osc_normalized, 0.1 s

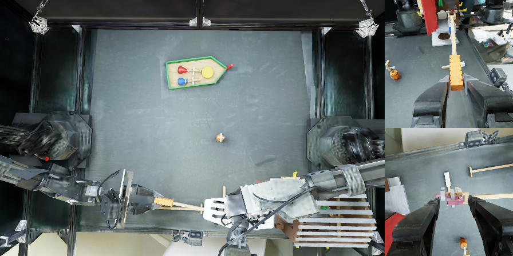R -189 -89 232, -42 3 -91, 12 99 -2, 37. L -163 104 178, -14 -97 -22, -99 14 1, 16. Camera -6 -1 870, 7 2 -100, 2 -100 -2

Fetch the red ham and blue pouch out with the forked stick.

[0.013, -0.003, 0.032, 0.000, 0.000, 0.000, -0.25, 0.000, 0.000, 0.000, 0.000, 0.000, 0.000, 1.00]
